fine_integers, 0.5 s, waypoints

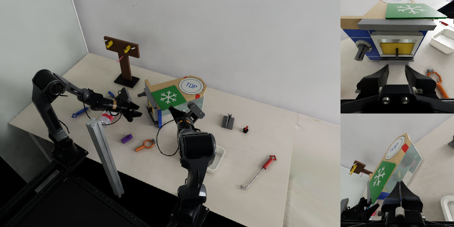R 345 -117 155, 81 40 -43, 1 -74 -67, 0. L 321 107 94, 58 -56 -59, -70 -72 -1, 40. Camera -352 -370 993, 60 27 -75, 41 -91 0
34491,-11674,15536,-21806,4169,-11250,0,32072,10661,9400,23494,-9586,11949,3992

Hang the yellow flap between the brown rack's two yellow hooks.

34276,-12478,14511,-21469,4907,-11303,0,32518,10292,9786,23287,-9671,12108,4023
